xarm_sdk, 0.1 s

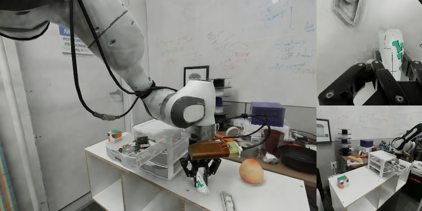R 670 -191 12, 0 0 -100, -69 72 0, 34. Camera 224 -394 381, 75 63 -19, 64 -77 -5
arm.set_servo_cartesian([669.9, -191.0, 12.3, -179.8, 0.0, -136.1])
arm.set_gripper_position(326)

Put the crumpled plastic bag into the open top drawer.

arm.set_servo_cartesian([666.5, -190.1, 15.2, -180.3, 0.2, -136.1])
arm.set_gripper_position(0)
